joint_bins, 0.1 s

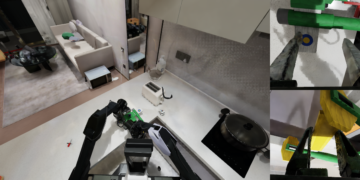R joints 53 136 -109 52 -25 -105, 319 -15 81, 30 -12 -95, 40 91 1, 31. L joints -26 130 -116 57 3 24, 414 134 123, 15 -10 -98, -76 -64 -5, 65. Camera -50 2 966, 70 3 -72, 4 -100 0

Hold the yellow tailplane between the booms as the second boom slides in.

128 128 128 128 128 128 42 131 129 129 118 118 136 166
